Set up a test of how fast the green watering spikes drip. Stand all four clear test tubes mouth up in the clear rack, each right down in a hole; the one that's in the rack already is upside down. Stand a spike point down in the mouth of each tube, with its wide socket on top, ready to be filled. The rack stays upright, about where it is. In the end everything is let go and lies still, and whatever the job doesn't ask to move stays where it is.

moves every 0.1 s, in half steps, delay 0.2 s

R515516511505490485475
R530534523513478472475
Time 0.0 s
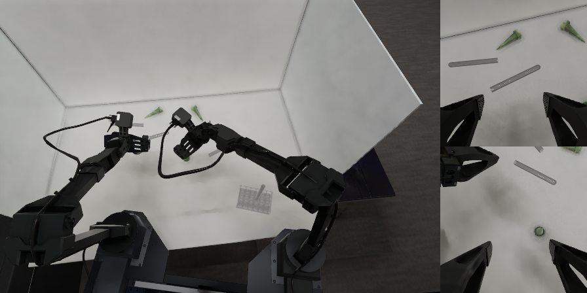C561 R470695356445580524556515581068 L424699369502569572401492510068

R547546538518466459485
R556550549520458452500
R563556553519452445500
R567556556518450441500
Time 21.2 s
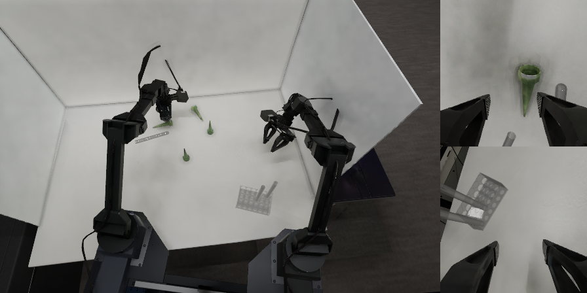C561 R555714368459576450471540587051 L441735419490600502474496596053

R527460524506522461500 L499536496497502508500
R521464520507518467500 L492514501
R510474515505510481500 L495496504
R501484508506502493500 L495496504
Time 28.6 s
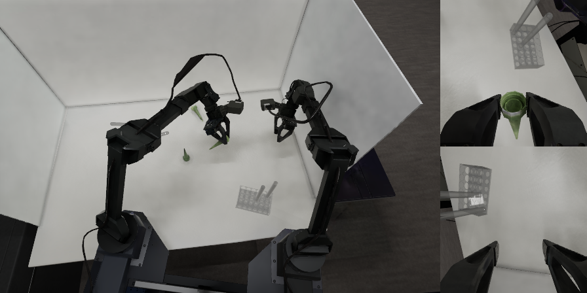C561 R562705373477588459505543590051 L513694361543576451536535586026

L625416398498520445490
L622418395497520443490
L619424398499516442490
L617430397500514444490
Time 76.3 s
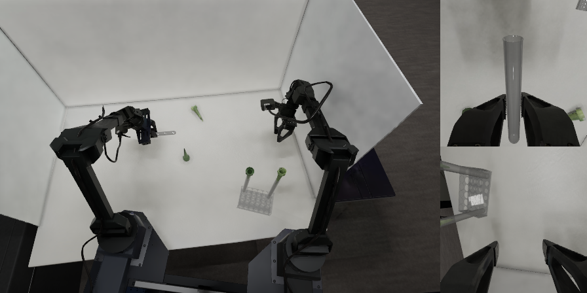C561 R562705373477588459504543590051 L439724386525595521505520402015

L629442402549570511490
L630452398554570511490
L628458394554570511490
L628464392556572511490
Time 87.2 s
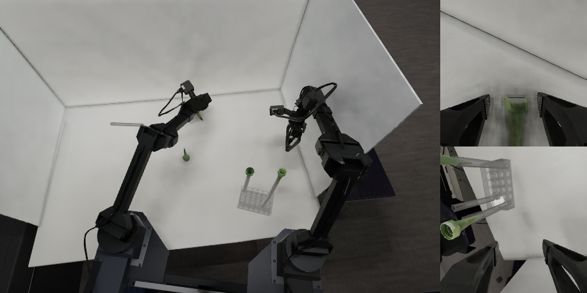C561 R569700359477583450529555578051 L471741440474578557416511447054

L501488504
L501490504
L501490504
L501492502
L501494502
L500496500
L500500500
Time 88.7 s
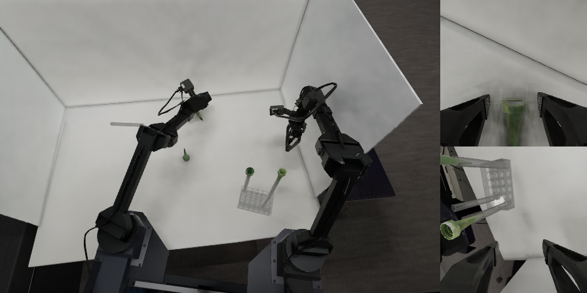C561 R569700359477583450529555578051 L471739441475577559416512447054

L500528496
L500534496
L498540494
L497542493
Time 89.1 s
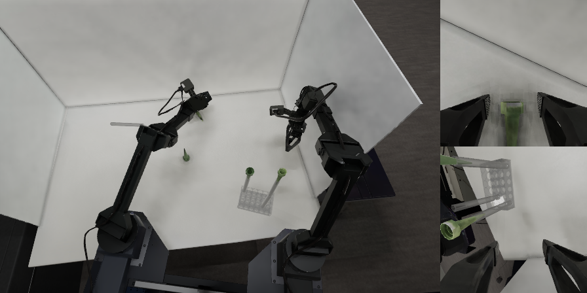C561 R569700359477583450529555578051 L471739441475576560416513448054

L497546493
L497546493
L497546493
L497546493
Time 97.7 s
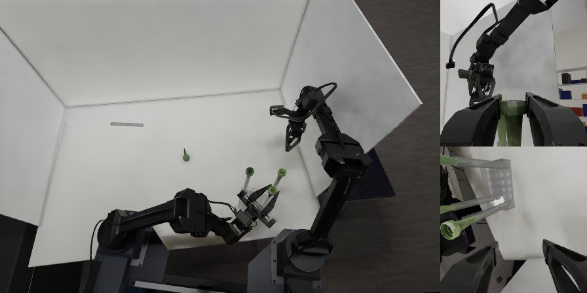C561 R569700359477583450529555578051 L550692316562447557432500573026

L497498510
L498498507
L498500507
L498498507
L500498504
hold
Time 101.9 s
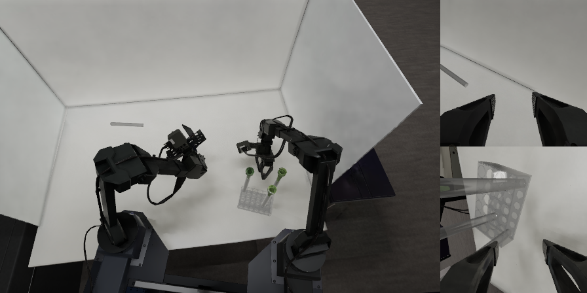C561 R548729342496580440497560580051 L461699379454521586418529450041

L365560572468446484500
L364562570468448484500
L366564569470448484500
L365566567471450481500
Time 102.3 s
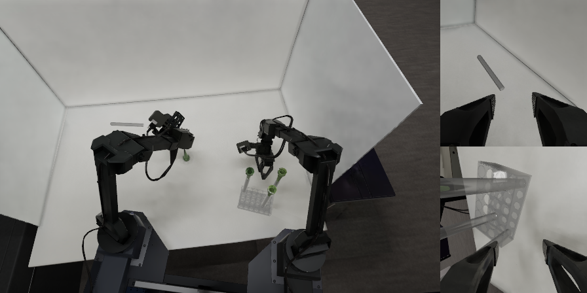C561 R548729342496580440497560580051 L437707392431541560444523421041

L367568567473452480500
L370572563474456478500
L371576561474458478500
L391580551479466480500
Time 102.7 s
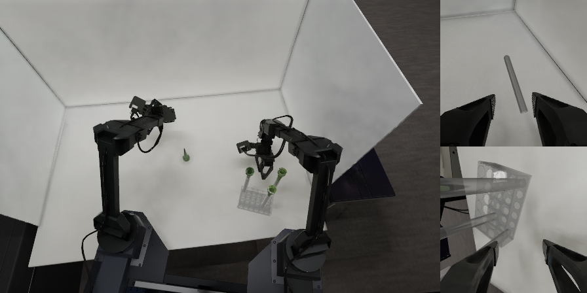C561 R548729342496580440497560580051 L413719404423557529473512404041

L405582541485470482500
L440576528491482488500
L468572517495492493500
L491544510
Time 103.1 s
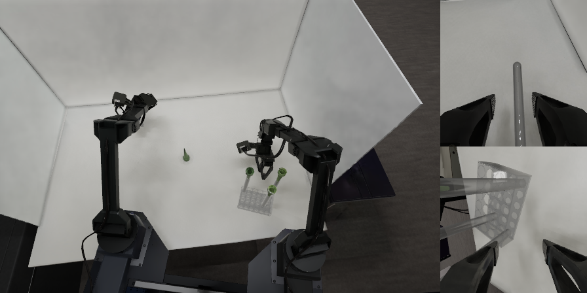C561 R548729342496580440497560580051 L393733412427568504495502400041

L499520509
L501502508
L500498506
L502496506
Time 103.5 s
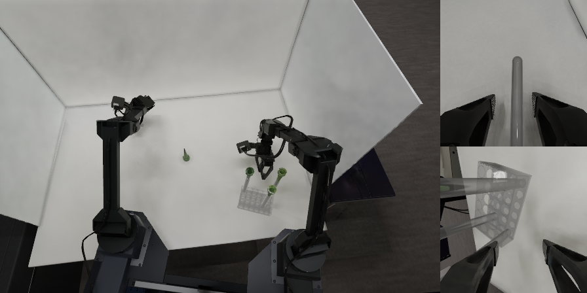C561 R548729342496580440497560580051 L391740413429570501498500400041

L500496506
L501498504
hold
hold
hold
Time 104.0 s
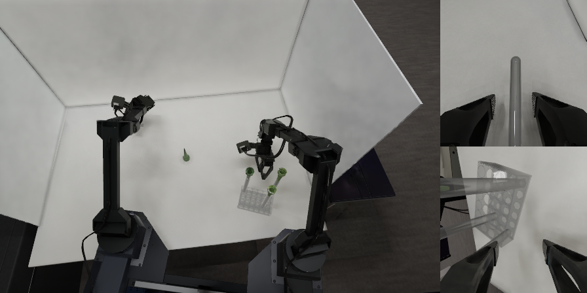C561 R548729342496580440497560580051 L391740414429570502498500400041

L503506501
L504512500
L504512500
L504514500
L504514500
L505510502
L504514500
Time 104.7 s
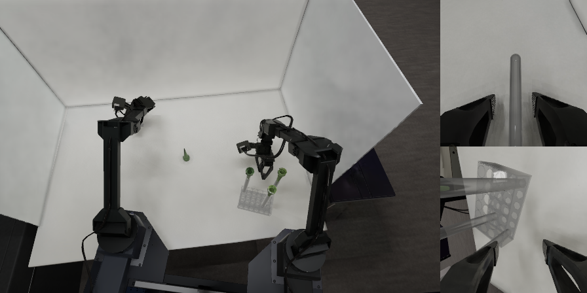C561 R548729342496580440497560580051 L391742414429570502497499400041

L505514502
L504514500
L505512502
L505514502
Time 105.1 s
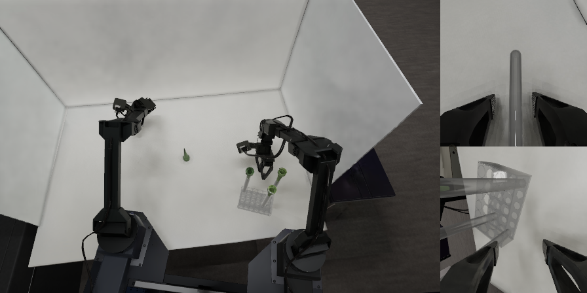C561 R548729342496580440497560580051 L391745414428570502497499400041

L503510503
L505512502
L504516499
L505518496
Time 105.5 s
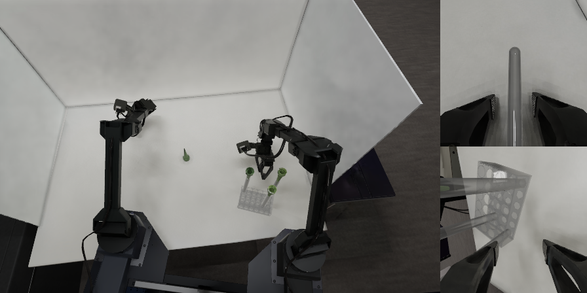C561 R548729342496580440497560580051 L391746414428570502497500400041

L500500500500500500500
L500500500
hold
hold
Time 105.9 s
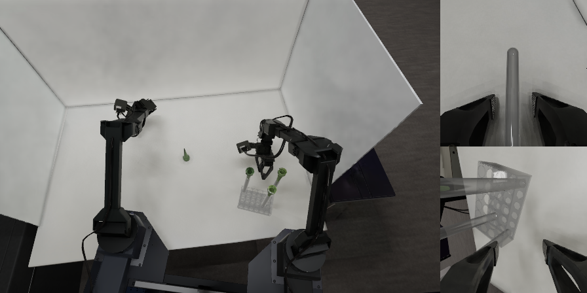C561 R548729342496580440497560580051 L391746415428569503497501400041

hold
L502498499
L502500499500500500460
L500500500500500500460
L502500499500500500473
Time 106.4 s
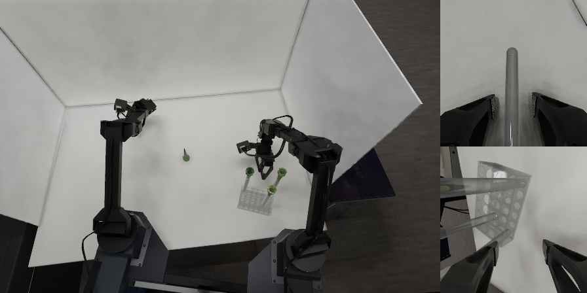C561 R548729342496580440497560580051 L391746415428569503496501400034

L500498500500500500485
L499498498500498500485
L499500498500500500485
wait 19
L504472500
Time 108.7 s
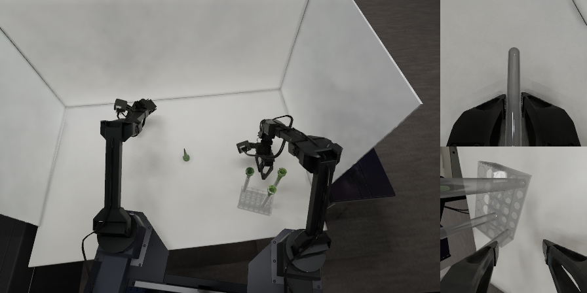C561 R548729342496580440497560580051 L391746415428569503496500400015

L504444500498504501490
L526420490486524503490
L550406485474542506490
L578412474465560509490
L593420468461570511490
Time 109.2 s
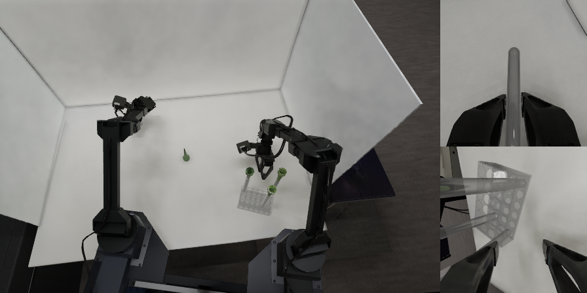C561 R548729342496580440497560580051 L392741413428570503493496400015

L602432458458574512490
L603436456458576512490
L606442452460576513490
L607446450463576514490
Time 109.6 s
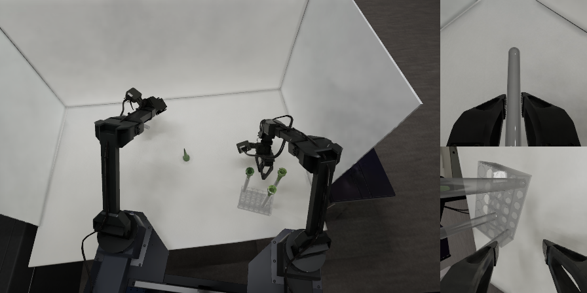C561 R548729342496580440497560580051 L409726405429568516451467419015

L609452445463576516490
L613454443463578516490
L615458438466578517490
L613458437469578519490
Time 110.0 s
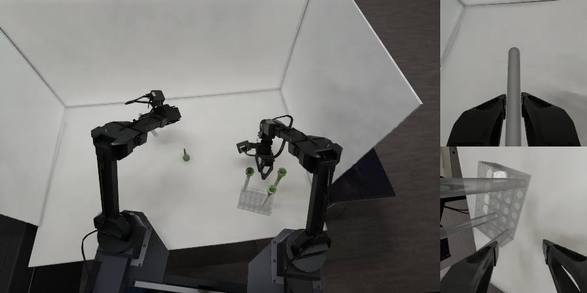C561 R548729342496580440497560580051 L428717396434569531425446461015

L614462434470578522490
L615464432471578524490
L614468428472578526490
L613470426473578525490
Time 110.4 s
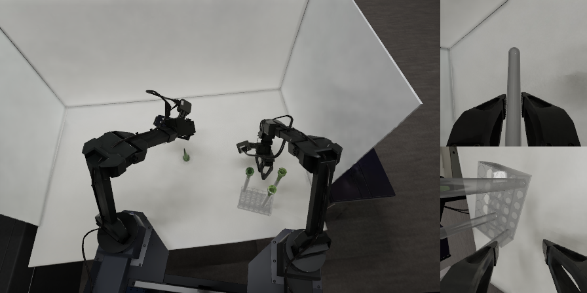C561 R548729342496580440497560580051 L449710384445570546426434512015

L610474425477578528490
L610474423477578530490
L608478419481576533490
L604480421483576533490
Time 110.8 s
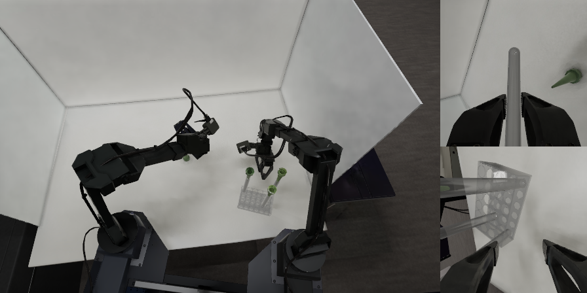C561 R548729342496580440497560580051 L469704371459571558455429555015

L601484418483576534490
L597486417486576536490
L592492417489576539490
L590494418490576540490
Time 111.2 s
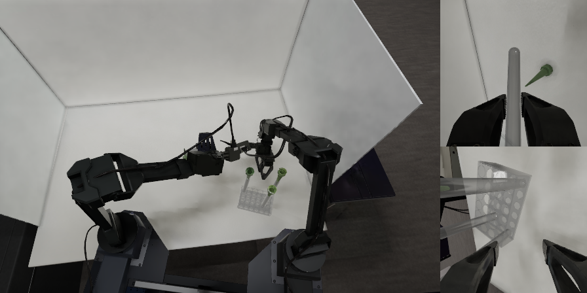C561 R548729342496580440497560580051 L487699356475571565503433574015

L582500419491574542490
L579504422491572542490
L578508425493570543490
L574514426494570545490
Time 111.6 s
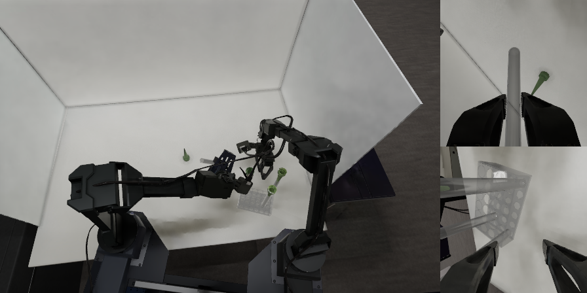C561 R548729342496580440497560580051 L501698341488572569554446565015

L572524431497572546490
L572528436497572546490
L575532445500572545490
L577534455503570542490
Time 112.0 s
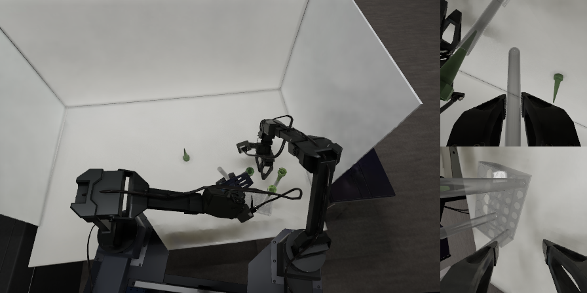C561 R548729342496580440497560580051 L511700330497572569586467539015

L575542471505562535490
L571548485506554528490
L553556499505536518490
L537560503504520509490
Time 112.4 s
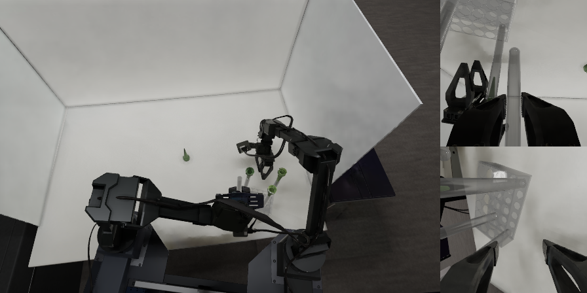C561 R548729342496580440497560580051 L523706321508573568600494494015

L524544506501508504490
L517524504
L513512506
L510510505
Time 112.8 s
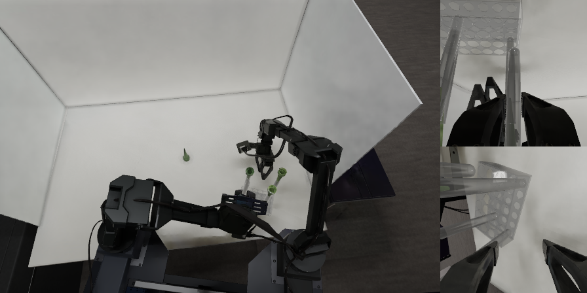C561 R548729342496580440497560580051 L528713321513572568598500481015

L512508504
L510508505
L508508503
L503504503
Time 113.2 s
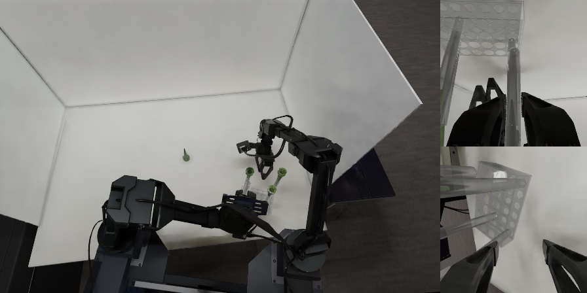C561 R548729342496580440497560580051 L528713321513572568598500481015

hold
hold
hold
hold
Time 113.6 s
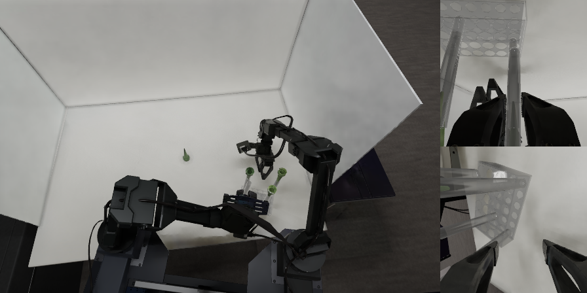C561 R548729342496580440497560580051 L529714321513572568598500481015

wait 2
L501506502
L501510504
L501510502
L501512502
L500514500
L498512501
L498512501
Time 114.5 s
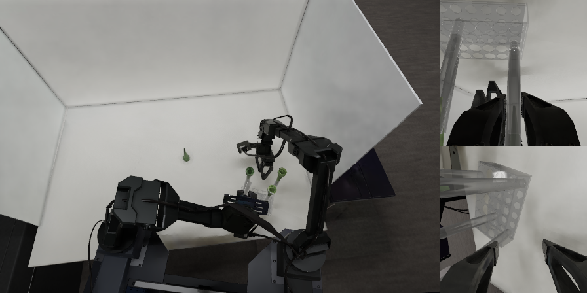C561 R548729342496580440497560580051 L530716322513572568598500481015

L497516499
L498514501
L494516502
L496516500
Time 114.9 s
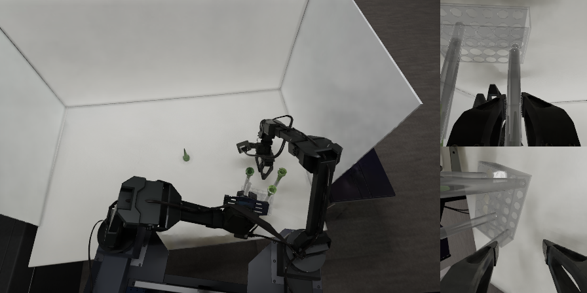C561 R548729342496580440497560580051 L530718322513572568598500481015

L496514500
L494516500
L494518500
L494516500
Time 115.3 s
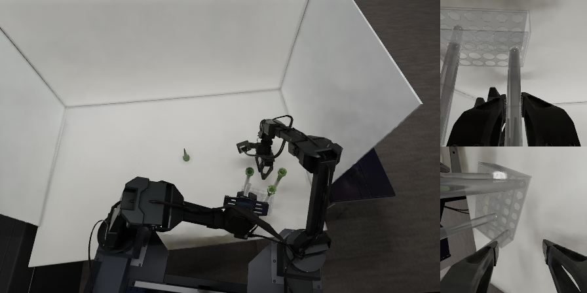C561 R548729342496580440497560580051 L530720322513572568598500481015

L492516501
L493518498
L492516501
L491516499
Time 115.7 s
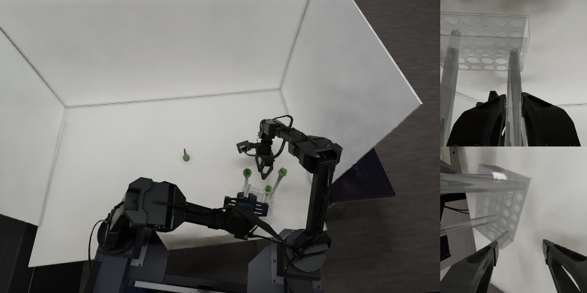C561 R548729342496580440497560580051 L530722322514572568598499481015

L490518502
L489518500
L491518499
L491520499
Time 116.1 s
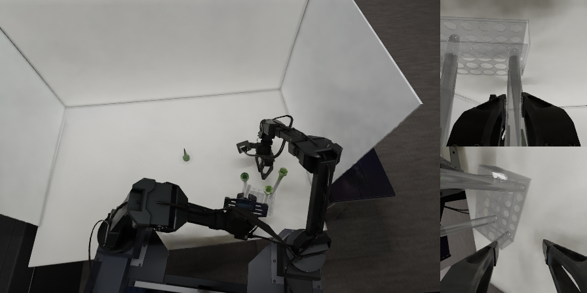C561 R548729342496580440497560580051 L531725322514572568598499481015

L489518500
L489512500
L489508500
L489506500
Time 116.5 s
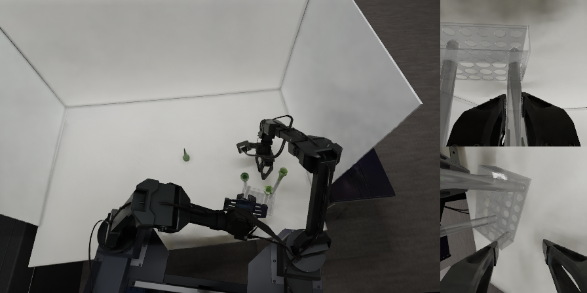C561 R548729342496580440497560580051 L531727322514572568598499481015

L489506500
L491504499
L489504500
L492502501
L496502500
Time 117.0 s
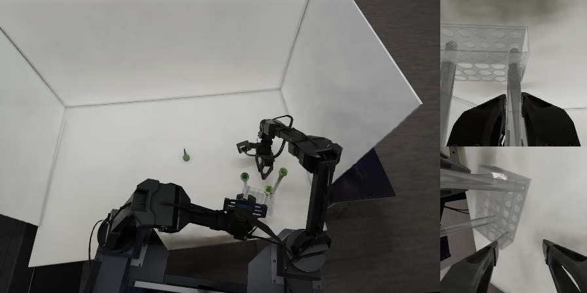C561 R548729342496580440497560580051 L530727322513572568598499481015

hold
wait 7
L500500500500498500516
L502498499499498498516
L502498499500500500512
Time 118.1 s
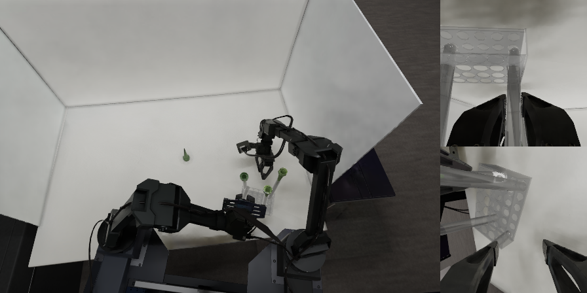C561 R548729342496580440497560580051 L529728322513572568598500481016

hold
hold
hold
hold
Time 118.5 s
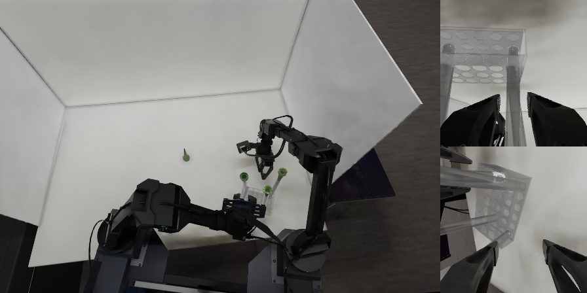C561 R548729342496580440497560580051 L529728322512572568598500482029

L501478487
L495460472
L497442460
L495436455
R464504512505500518500 L493426454493498494500
R428510524510502537500 L491414454487496488500
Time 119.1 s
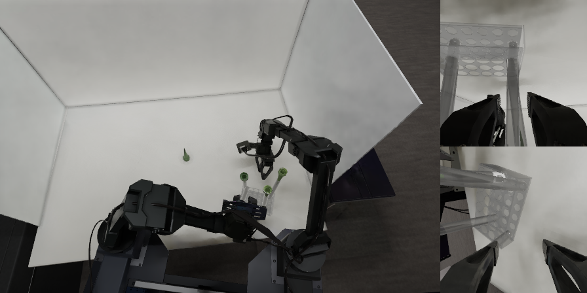C561 R548729342496580440497560580051 L529722318512572568598501482029

R387514542517506556500 L491386467484492476500
R362514554523508566500 L491368476486490469500
R347510559528512571500 L488354492489488461500
R343506565530516572500 L487350501492488458500
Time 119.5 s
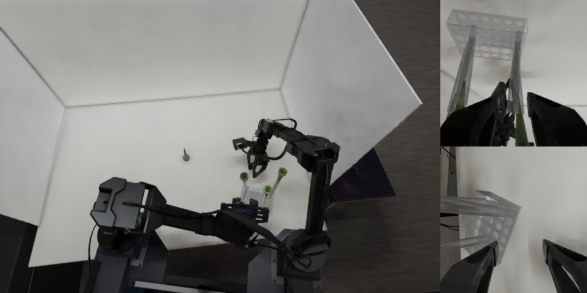C561 R536731346475580445485553584051 L527705312516576563599490487029

R342504568531520569500 L485348510495488455500
R343504570532524565500 L484350519496484452500
R343502572530528561500 L484352525500484451500
R344502569527532558500 L486346531501484448500
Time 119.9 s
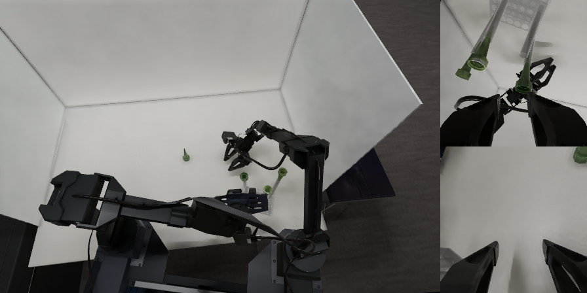C561 R510734357439570463475528593051 L525679312530572562594465494029

R360508559521530550500 L486342531502486445500
R374512551518528540500 L487340533502488445500
R398520531509518524500 L487340533502490445500
R419526519505510513500 L485340534504490445500
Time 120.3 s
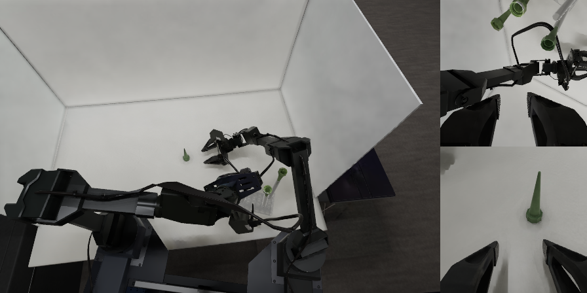C561 R485737367414550485486505599051 L521654317545561565580440502029

R452516510502504506500 L483338534504490445500
R475502508 L481340533504492445500
R490492508 L480340531504492445500
R495492508 L477342530506494444500
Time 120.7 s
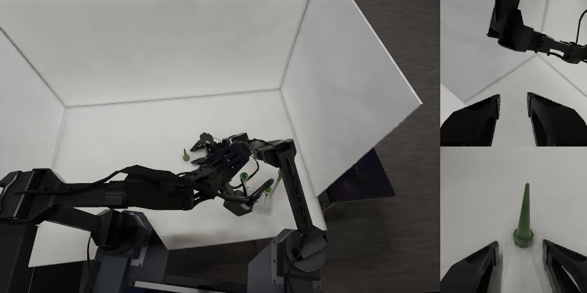C561 R474742369410544491491502600051 L517628322557544569557418505029

R494490507 L479358528506494450500
R494492507 L480370525505496453500
R496492506 L486394518504498462500
R497496503 L487408516505498468500
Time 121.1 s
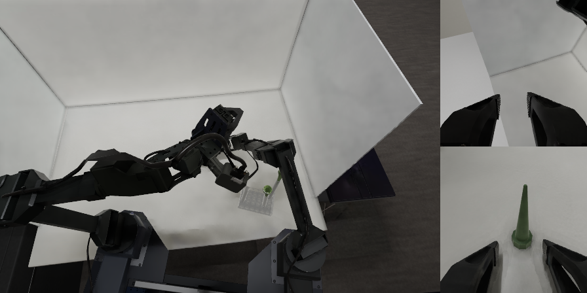C561 R473742369410543492492502600051 L512603327565523573529405504029

R498496501 L497444510503498480500
R498496501 L503470503502500489500
L507488502
L507490502
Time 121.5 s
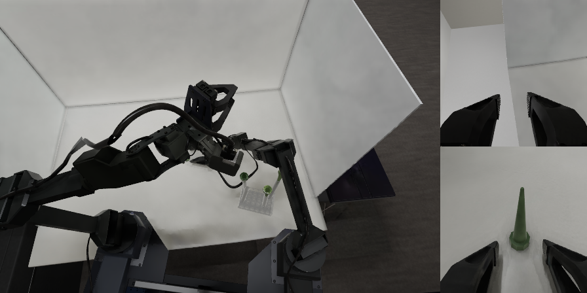C561 R473742370410543492492501600051 L509591329566511574515401502029

R498496501 L507492502
L507494502
L507494502
L507500502
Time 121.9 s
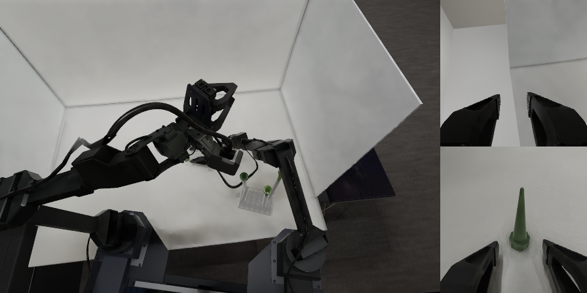C561 R473742370410543492492501600051 L509589329567510574513401501029

L506502500
L504500500
hold
hold
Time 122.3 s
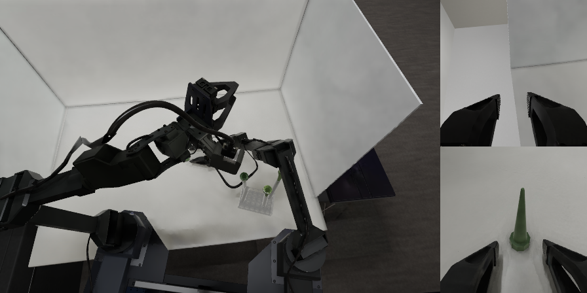C561 R473742370410543492492501600051 L509589329567509574512401501029

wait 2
R494500500
R487500499
R487500501
R487504499
R487508499
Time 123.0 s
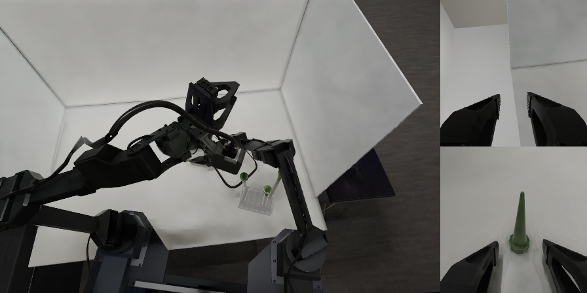C561 R472741370410543492491500600051 L510589329567509574512401501029

R489510498
R488512496
R488516496
R490516497
